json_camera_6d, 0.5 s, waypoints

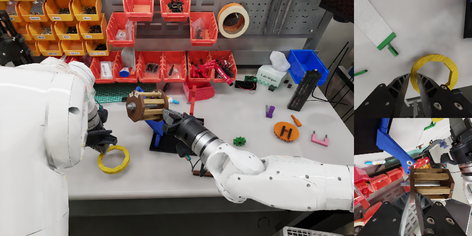R -30 -28 647, -61 -53 59, -72 6 -69, 9. L -258 119 715, 0 67 74, 96 20 -18, 14. Camera 672, 0 -67 -74
{"right": {"position": [-0.030, -0.028, 0.647], "rotation": [-0.330, 0.847, 0.417, -0.721, 0.059, -0.690], "gripper": 0.009}, "left": {"position": [-0.258, 0.119, 0.715], "rotation": [0.265, -0.717, 0.644, 0.964, 0.198, -0.176], "gripper": 0.014}}

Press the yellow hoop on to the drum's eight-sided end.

{"right": {"position": [-0.030, -0.028, 0.647], "rotation": [-0.330, 0.847, 0.417, -0.721, 0.059, -0.690], "gripper": 0.000}, "left": {"position": [-0.253, 0.076, 0.673], "rotation": [0.356, -0.817, 0.454, 0.914, 0.205, -0.349], "gripper": 0.000}}
